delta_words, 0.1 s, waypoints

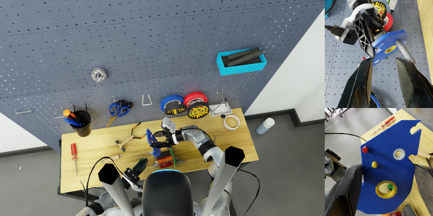R -29 936 298, -94 35 -7, 11 47 88, 56. L -61 944 211, 67 -3 74, 3 100 1, 27. Camera 1128, 1 90 43, 100 -1 0

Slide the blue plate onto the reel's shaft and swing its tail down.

R left 12 up 9 near 7 tipnear 3 tipleft 7 close 12 L left 5 down 9 away 2 tipnear 1 ccw 1 tipright 8 open 1
